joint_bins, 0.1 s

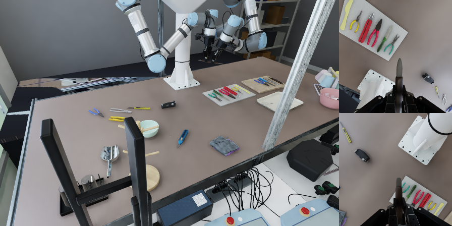R joints 24 -28 112 -135 104 -143, 331 7 319, 3 -3 -100, -57 82 -4, 18. L joints -41 -143 -108 -60 -137 -95, 371 35 311, -28 -19 -94, 56 -83 0, 19. Camera 1445 -870 789, -74 38 -56, 45 89 0

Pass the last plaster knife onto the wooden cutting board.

128 128 128 128 128 128 101 128 128 128 128 128 128 1
